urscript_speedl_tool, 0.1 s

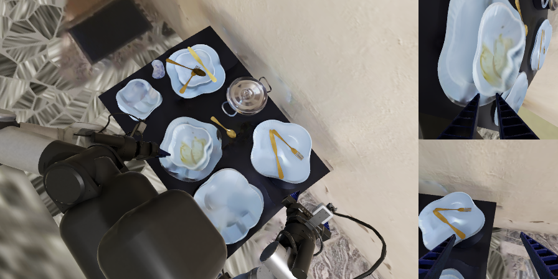R 338 880 9, 54 59 61, 73 4 -68, 103. L -170 1013 196, 70 72 6, 71 -70 4, 27. Camera 1098, 0 97 25, 100 0 0

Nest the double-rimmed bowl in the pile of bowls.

speedl(in_tool([0.000, 0.000, 0.000, 0.00, 0.00, 0.00]), a=5) # right
rq_move(0) # right
speedl(in_tool([0.039, -0.035, 0.003, 0.10, 0.05, -0.12]), a=5) # left
rq_move(186) # left
